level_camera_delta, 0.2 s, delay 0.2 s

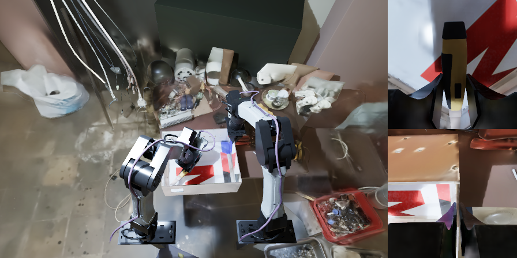R 174 916 509, -1 99 11, 100 0 6, 3. L -34 977 404, 26 94 22, 76 -6 -65, 30. Camera 1030, -1 85 53, 100 1 0

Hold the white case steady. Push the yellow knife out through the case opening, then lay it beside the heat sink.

R499501502501500500497 L472476518512451501470
